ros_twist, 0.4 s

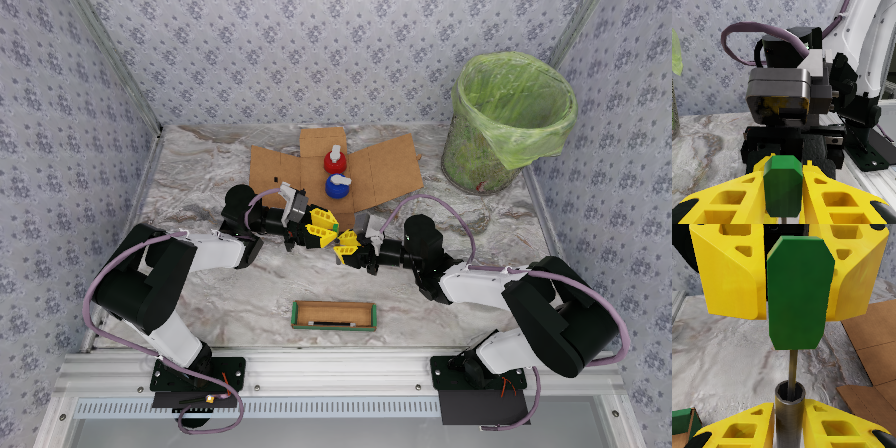R 241 -8 150, 25 95 -18, 97 -25 -1, 13. L 248 10 211, -18 -98 3, -98 18 3, 17. Camera -112 -1 853, 50 0 -87, 0 -100 -1

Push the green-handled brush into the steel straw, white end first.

right_twist: {linear: {x: 0.002, y: -0.001, z: -0.001}, angular: {x: 0.00, y: 0.01, z: -0.01}}
right_gripper: {position: 0.000}
left_twist: {linear: {x: 0.000, y: 0.000, z: -0.037}, angular: {x: 0.00, y: 0.00, z: 0.00}}
left_gripper: {position: 0.001}
